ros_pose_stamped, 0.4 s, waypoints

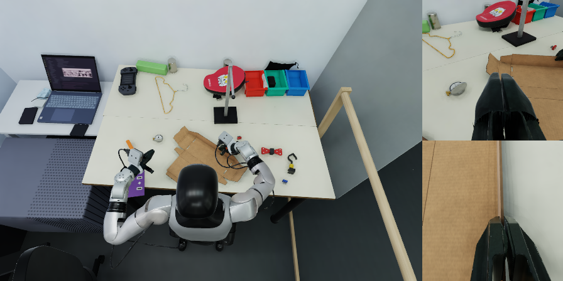R 358 -73 40, 36 61 -71, 82 -56 -7, 3. L 258 225 180, 86 -47 -21, -48 -88 3, 0. Camera -186 -34 1072, 49 1 -87, 3 -100 1
right_pose: {position: {x: 0.3583, y: -0.0725, z: 0.0399}, orientation: {x: -0.824, y: -0.419, z: -0.320, w: 0.206}}
right_gripper: {position: 0.0027}
left_pose: {position: {x: 0.2583, y: 0.2247, z: 0.1800}, orientation: {x: 0.755, y: -0.185, z: 0.607, w: 0.166}}
left_gripper: {position: 0.0000}

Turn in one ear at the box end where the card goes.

right_pose: {position: {x: 0.3589, y: -0.0629, z: 0.0628}, orientation: {x: -0.769, y: -0.505, z: -0.379, w: 0.096}}
right_gripper: {position: 0.0000}
left_pose: {position: {x: 0.2583, y: 0.2246, z: 0.1800}, orientation: {x: 0.755, y: -0.185, z: 0.606, w: 0.166}}
